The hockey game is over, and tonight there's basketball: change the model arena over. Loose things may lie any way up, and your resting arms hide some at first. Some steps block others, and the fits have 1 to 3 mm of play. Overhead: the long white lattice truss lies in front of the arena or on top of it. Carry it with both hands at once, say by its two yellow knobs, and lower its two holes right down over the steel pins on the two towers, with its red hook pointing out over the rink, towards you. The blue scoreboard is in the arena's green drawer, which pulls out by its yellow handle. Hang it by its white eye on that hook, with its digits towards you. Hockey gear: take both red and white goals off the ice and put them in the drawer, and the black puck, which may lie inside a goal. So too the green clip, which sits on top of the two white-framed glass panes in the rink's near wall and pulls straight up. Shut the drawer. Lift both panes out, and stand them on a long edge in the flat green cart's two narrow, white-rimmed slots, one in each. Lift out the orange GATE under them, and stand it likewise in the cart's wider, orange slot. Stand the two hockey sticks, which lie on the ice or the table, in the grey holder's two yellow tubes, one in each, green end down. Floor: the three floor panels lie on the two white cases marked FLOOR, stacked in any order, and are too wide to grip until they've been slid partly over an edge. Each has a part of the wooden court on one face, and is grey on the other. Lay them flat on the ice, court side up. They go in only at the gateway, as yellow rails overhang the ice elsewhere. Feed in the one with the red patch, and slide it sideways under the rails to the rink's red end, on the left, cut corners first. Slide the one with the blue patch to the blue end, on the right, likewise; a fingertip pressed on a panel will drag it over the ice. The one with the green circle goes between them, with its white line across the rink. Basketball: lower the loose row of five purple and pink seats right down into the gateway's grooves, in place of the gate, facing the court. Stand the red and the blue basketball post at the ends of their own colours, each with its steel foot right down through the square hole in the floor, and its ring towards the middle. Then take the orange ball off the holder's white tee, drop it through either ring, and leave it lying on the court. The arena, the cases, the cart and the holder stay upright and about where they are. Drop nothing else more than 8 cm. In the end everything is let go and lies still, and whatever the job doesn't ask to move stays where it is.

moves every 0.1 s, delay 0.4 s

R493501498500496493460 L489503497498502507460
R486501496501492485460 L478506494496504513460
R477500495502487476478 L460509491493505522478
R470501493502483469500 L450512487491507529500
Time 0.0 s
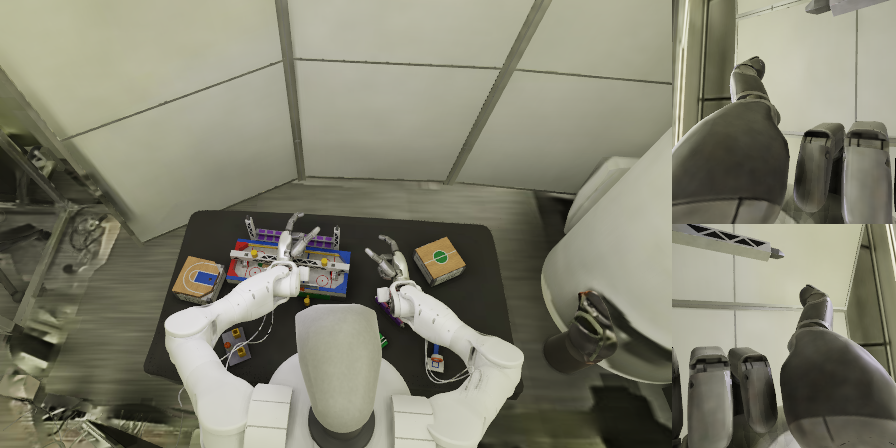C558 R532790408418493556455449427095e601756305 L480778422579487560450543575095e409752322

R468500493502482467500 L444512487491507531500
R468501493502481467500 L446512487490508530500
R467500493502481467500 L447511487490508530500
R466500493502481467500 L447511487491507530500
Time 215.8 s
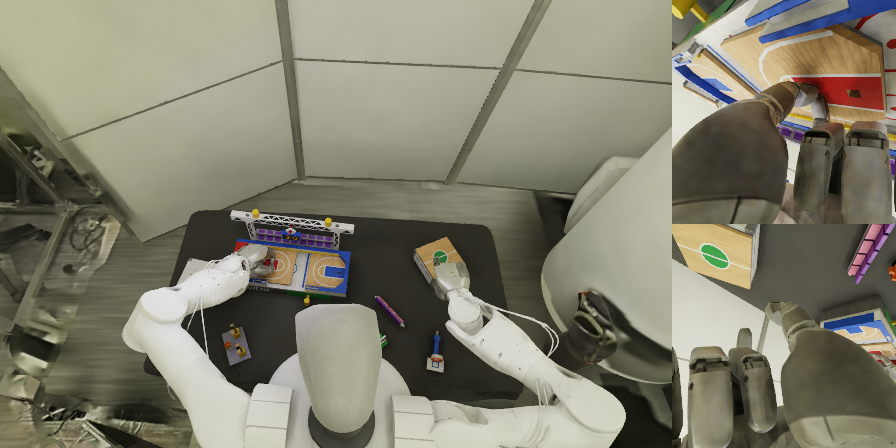C558 R579775378509587548487549414027e625717272 L447812405541590512481495598000e399721322

L484504500
L485503500
L476506500e494505495
L481504501
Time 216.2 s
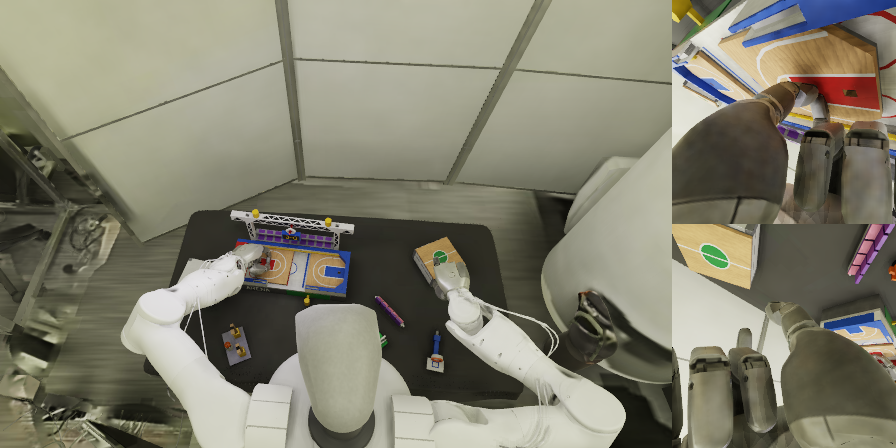C558 R579775378509587548487549414027e625717272 L444812406542590512482495598000e398722321

L489504499
L488504499
L486503500
L487504499
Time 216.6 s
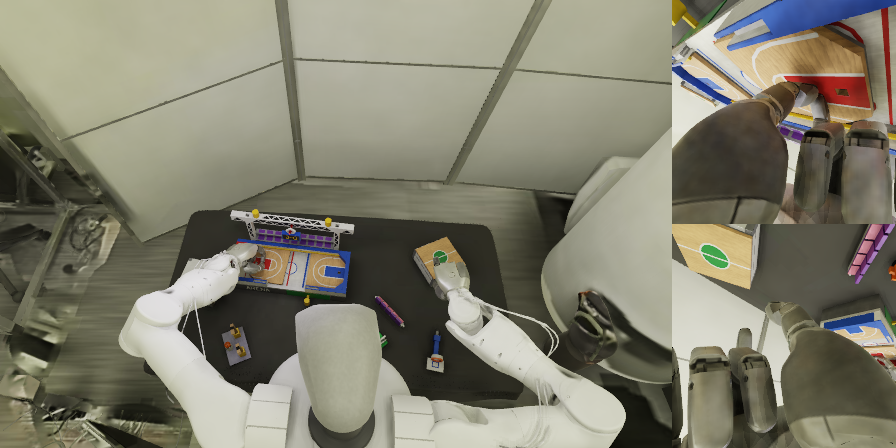C558 R579775378509587548487549414027e625717272 L439812407542590513482495598000e397723320

L488504499
L489504499
L489503499
L490503499
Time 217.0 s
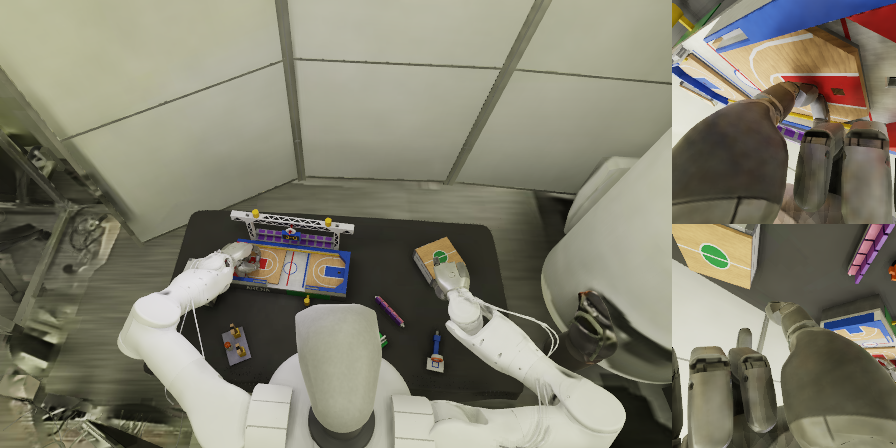C558 R579775378509587548487549414027e625717272 L435812407542590513481495598000e396723319

L491503498
L492504498
L493505499
L493504499
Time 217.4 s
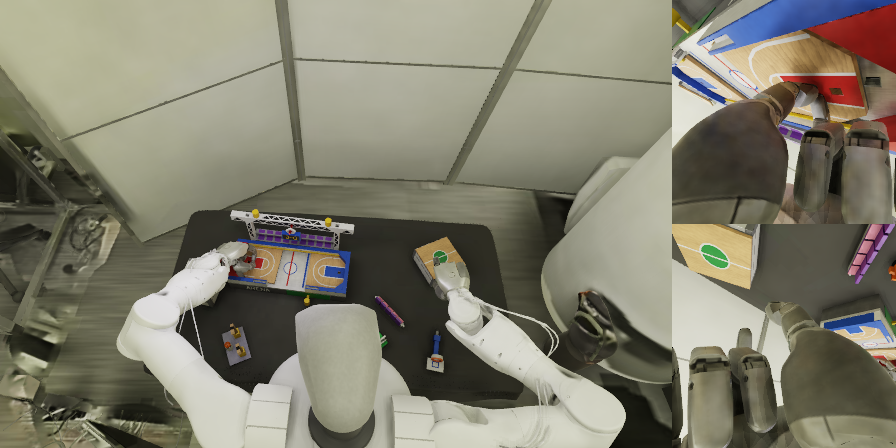C558 R579775378509587548487549414027e625717272 L431812408542590513481495598000e395723319

L493503498
L493502498
L494503498
L494503499
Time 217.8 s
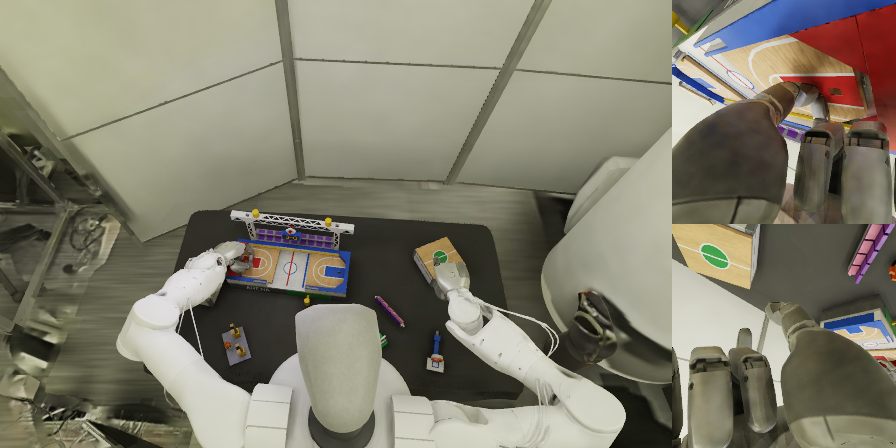C558 R579775378509587548487549414027e625717272 L429812408542590513482495598000e395724319

L494503499
L495503498
L495503498
L495503498
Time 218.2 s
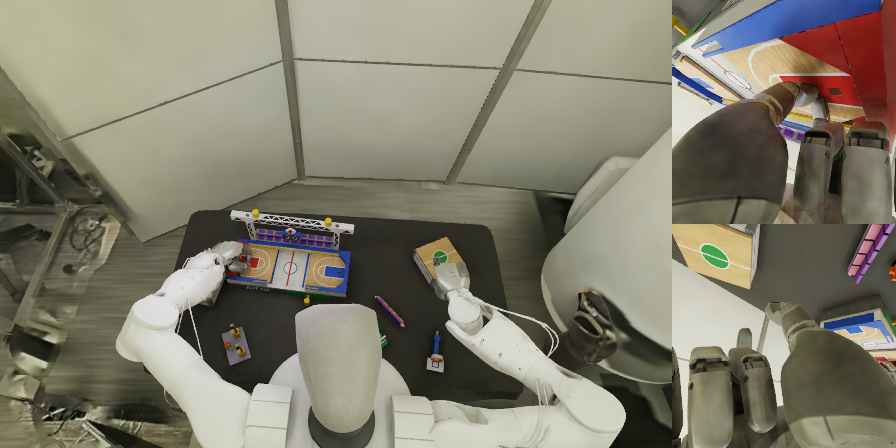C558 R579775378509587548487549414027e625717272 L427812408541590513481495598000e395724318

L495503498
L494504499
L494504499
L494503498
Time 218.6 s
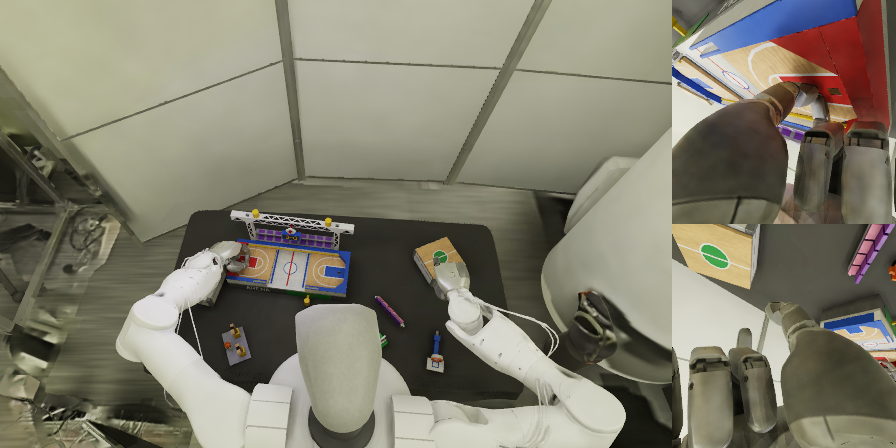C558 R579775378509587548487549414027e625717272 L425812408541590513481495598000e395724318

L494503498
L495503498
L497503498
L497503498
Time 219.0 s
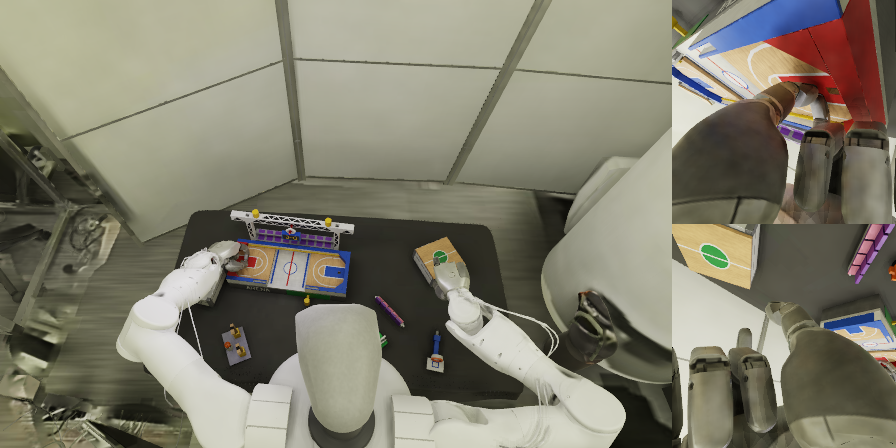C558 R579775378509587548487549414027e625717272 L425812408542590513482495598000e395724318

L497504498
L500500500500500500500
hold
L499500499
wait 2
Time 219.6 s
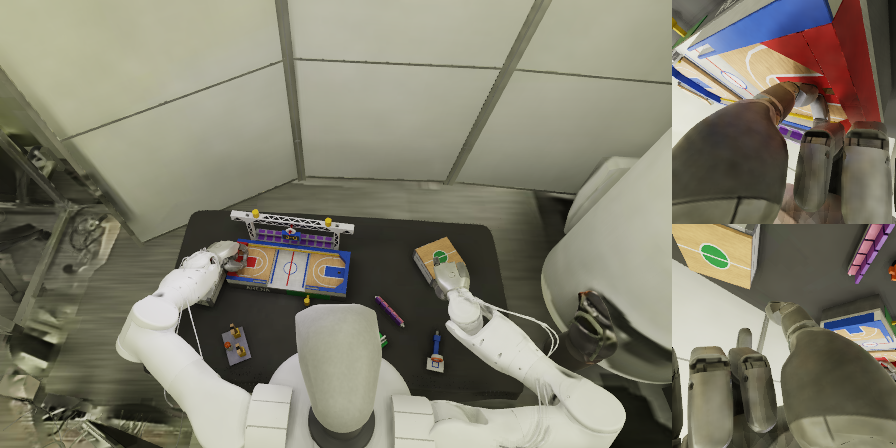C558 R579775378509587548487549414027e625717272 L424812408542590513481495598000e395724318

hold
hold
hold
R502502512499506505472 L500497500
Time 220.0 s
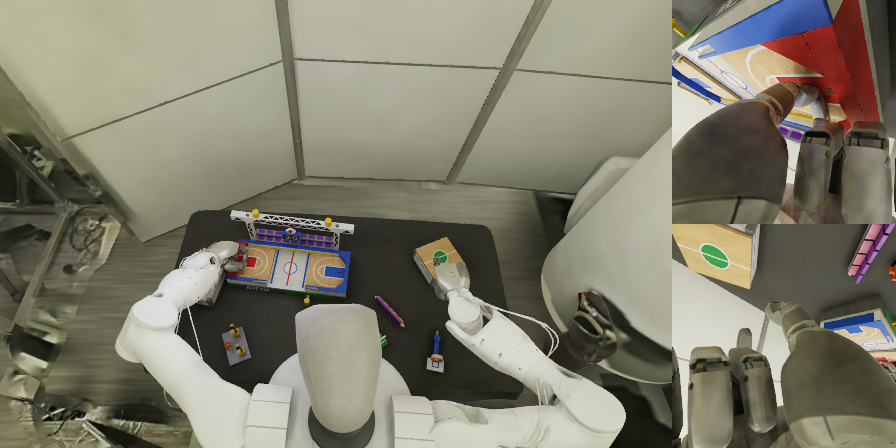C558 R579775378509587548487549414027e625717273 L424812408542590513481495598000e395724318

R505503525497512511472 L500493500
R507508541494519517500 L493481495502499502500
R510513553492525522500 L485472489505499505500
R508521556492526524500 L472468482508498509500
R509526557493526523500 L464467475511496512500
R508538551492524522500 L461467473512496513500
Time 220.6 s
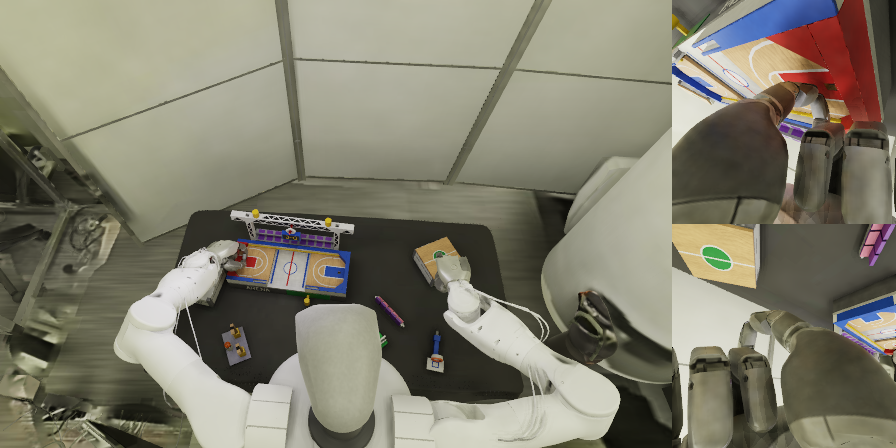C558 R581776386504590544469543415000e622714281 L423810408541590513481495598000e393723315

R507542548493523521500e462525550 L462468473512496513500
R506545545493521519500e457532546 L462468473512496513500
R505545544494520518500 L461468473512496512500
R503536530495514513500 L461468473512495512500
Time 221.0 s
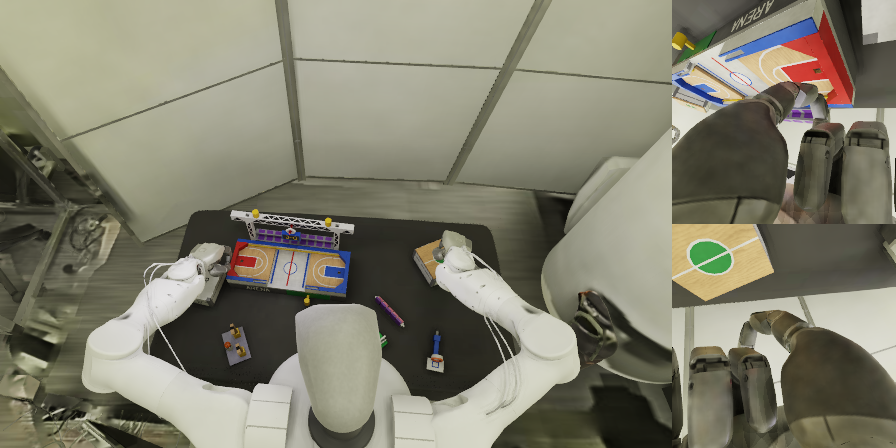C558 R586786410487593534427514433000e609712306 L411797398525593525480480596000e383718297

R499525518497508508500 L462470472511496512500
R499512509499504504500 L472479479508497509500
R497505501 L482486486505498506500e504499479
L492493494502499503500e501494491
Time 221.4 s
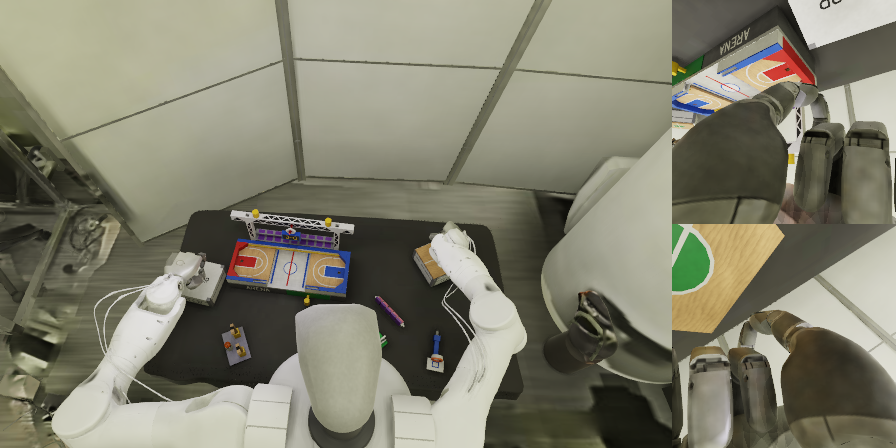C558 R589804429471591531410485459000e592726323 L395783386504591542482459590000e377728269

Re497496502 L498499499
Re497496502
hold
hold
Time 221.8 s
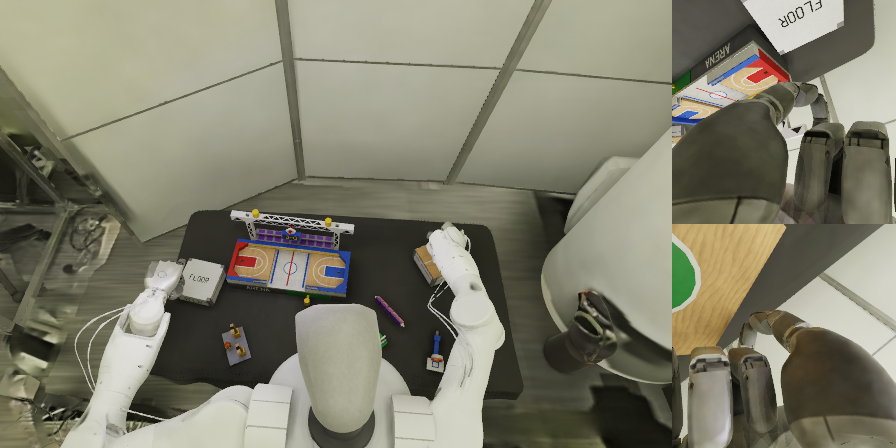C558 R589808432468590531409480464000e585733326 L385775378491586551485448584000e379734254

hold
R499503501
R499507501
R499509497
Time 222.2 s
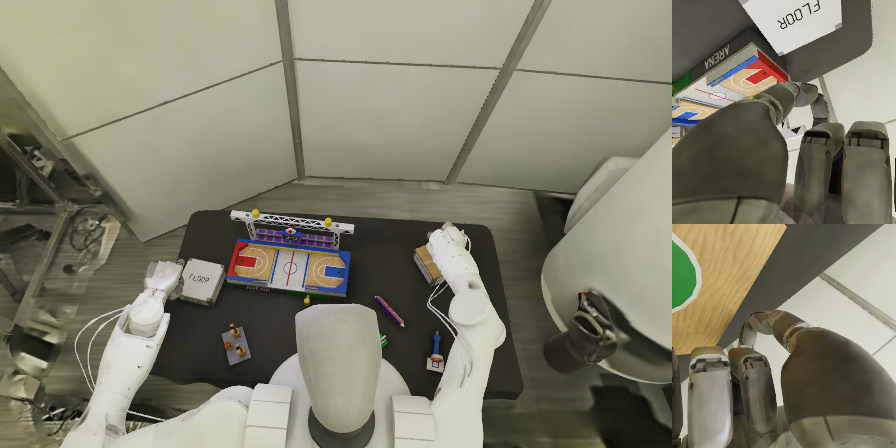C558 R589808432468590531409480464000e584732327 L385775378491586551485448584000e379734254

R500510494
R505505488
R508501481
R512499479
R511499480e517480491
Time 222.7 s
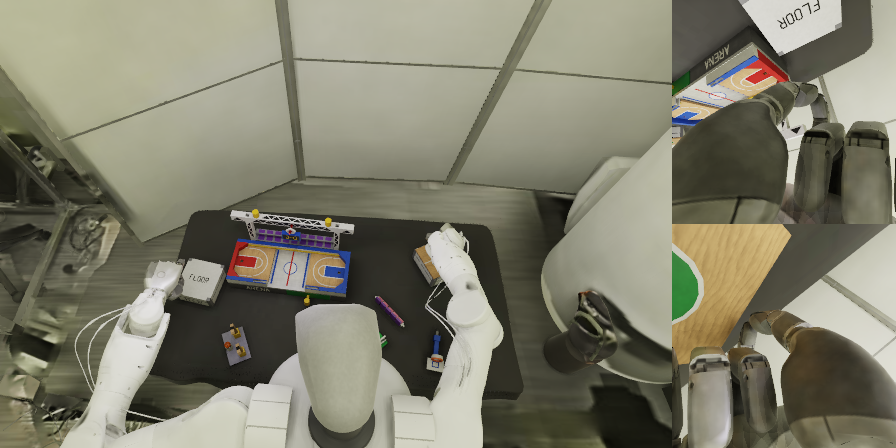C558 R588811432468590531409480464000e583734327 L385775378491586551485448584000e379734254

R508499485e510483495
R506499490
R503499495
R502500498
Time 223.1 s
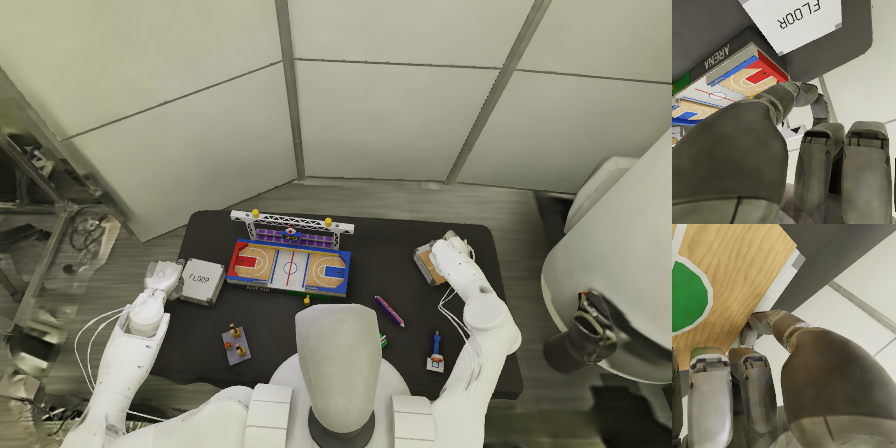C558 R591812424468589531409480464000e592729323 L385775378491586551485448584000e379734254

hold
hold
R500497501
R500493502
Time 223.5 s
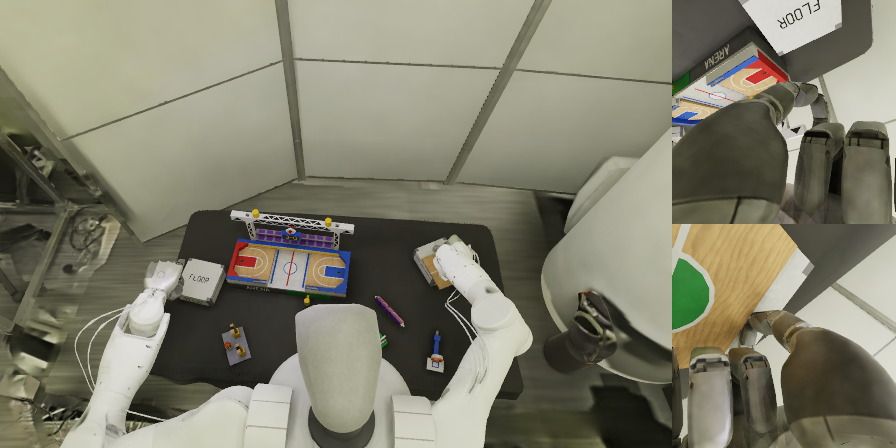C558 R593811420468589531409480464000e595725321 L385775378491586551485448584000e379734254

R501486492500502503500
R502481482500503507500
R506486463501507513500
R507495447501509518500e538481458
R511498442501510521500e538487450
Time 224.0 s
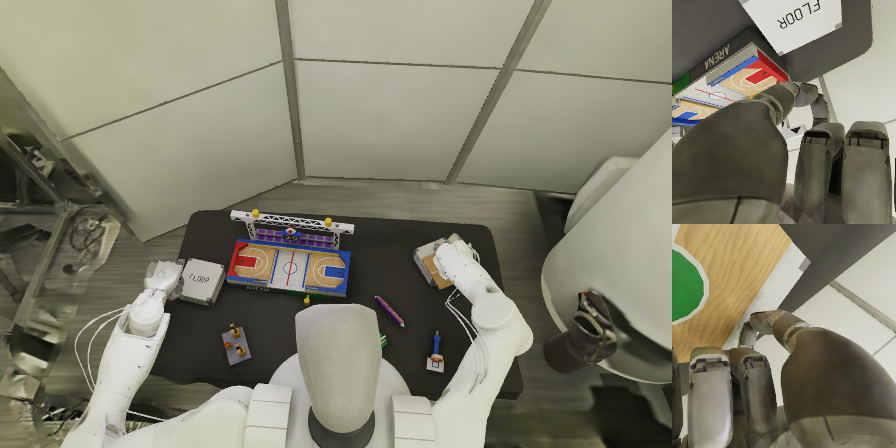C558 R593809420467589531409479465000e597723320 L385775378491586551485448584000e379734254

R510498443502511522500
R512500443502513525500
R513501445502514528500
R514504459502514530500
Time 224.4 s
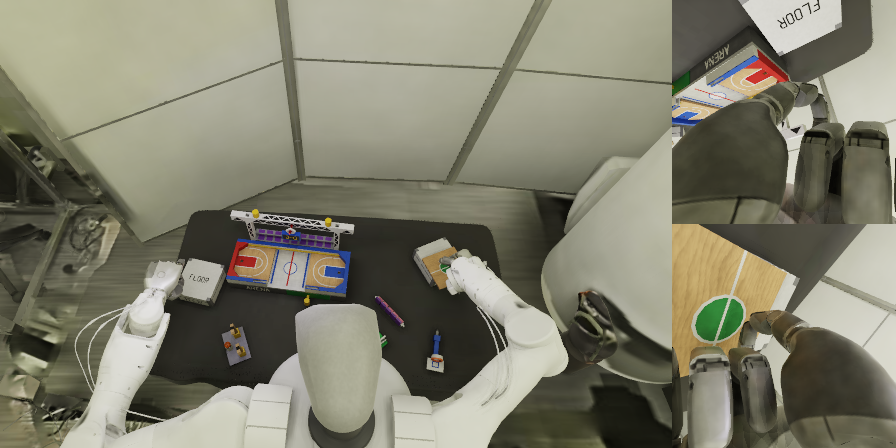C558 R595805402452580535413459473000e610717306 L385775378491586551485448584000e379734254

R514506471502515531500
R513509489501515531500
R514511504501514531500
R512513519502513530500
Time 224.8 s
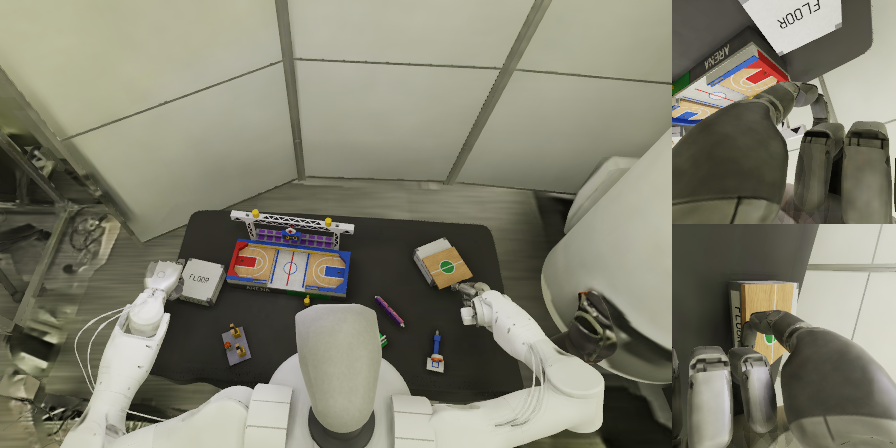C558 R599805381435560546428432486000e622719284 L385775378491586551485448584000e379734254

R512515528502514529500
R506512524501509521500
R503509516500505514500
R501504508500503507500
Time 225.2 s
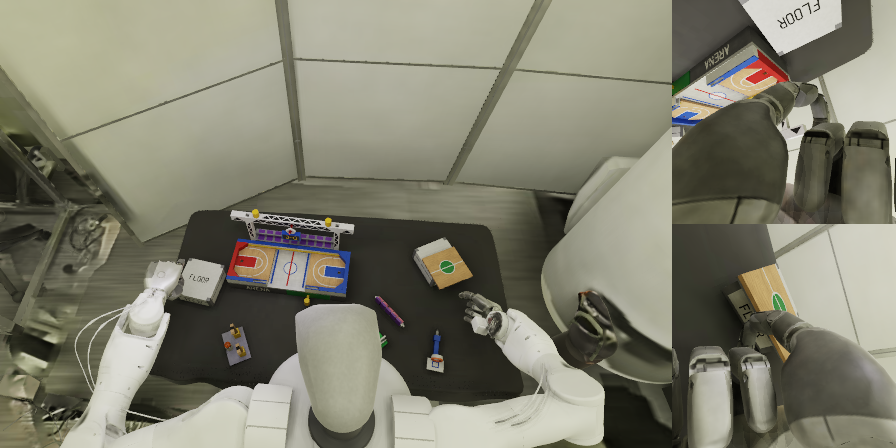C558 R606809377427521565471404498000e623724281 L385775378491586551485448584000e379734254

R499502502
hold
hold
hold
